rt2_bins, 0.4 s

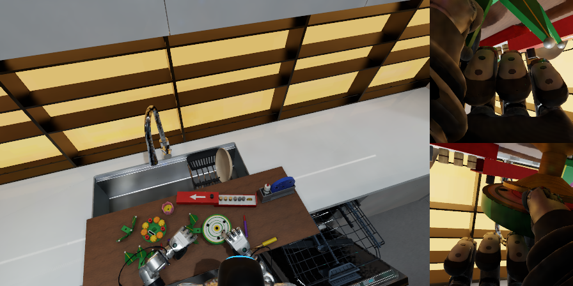R 230 25 80, 58 59 -56, -37 -42 -83, 23, tips 14 -91 142, 10 -124 142, 12 -90 92, 28 -90 92, 44 -95 87. L 215 170 61, 37 -25 -89, 57 -70 43, 4, tips -4 105 129, -7 119 129, 0 97 84, 14 99 85, 28 102 82. Camera -56 61 1038, 63 1 -78, 1 -100 -1

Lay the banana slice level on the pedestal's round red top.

0 128 128 125 128 129 128 129 125 136 131 127 122 130 128 128 128 128 128 128 128 128 128 128 128 128 128 128 128 255 128 128 128 128 128 128 128 128 128 128 128 128 128 128 128
